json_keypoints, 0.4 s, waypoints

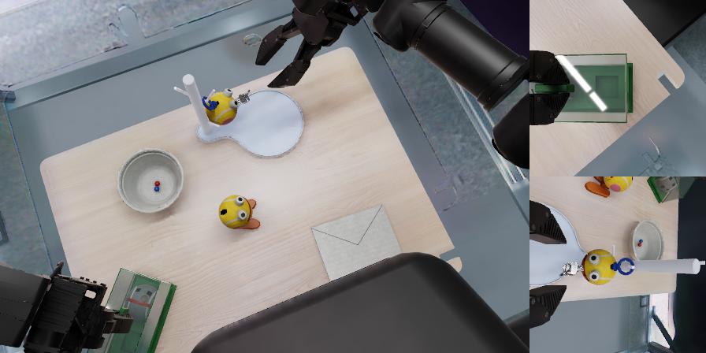R 520 -154 167, -4 68 -73, 100 6 0, 51. L 182 285 117, -9 -3 -100, 63 78 -8, 10. Camera 146 8 904, 23 -10 -97, -38 -92 0
{"right": {"points": [525.7, -235.6, 255.3, 484.8, -156.6, 167.1, 556.2, -152.1, 167.1]}, "left": {"points": [192.6, 288.6, 236.6, 191.2, 296.4, 115.9, 172.3, 273.0, 118.4]}}

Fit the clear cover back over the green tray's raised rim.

{"right": {"points": [525.8, -235.3, 255.5, 485.0, -156.7, 166.9, 556.3, -152.0, 167.1]}, "left": {"points": [186.0, 288.2, 229.7, 181.3, 292.2, 109.4, 168.9, 276.7, 111.1]}}
